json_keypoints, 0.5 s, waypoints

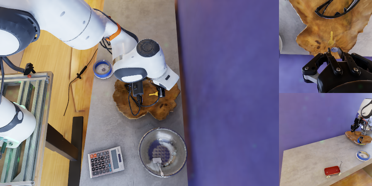R 622 121 86, 22 7 -97, -1 100 7, 32. Camera 492 -321 937, 3 45 -89, 100 -7 0
{"arm": {"points": [594.9, 112.6, 202.9, 622.1, 95.0, 84.4, 621.7, 147.1, 88.1]}}

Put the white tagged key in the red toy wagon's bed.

{"arm": {"points": [581.2, 110.6, 224.3, 605.8, 108.4, 106.5, 606.0, 128.7, 107.9]}}
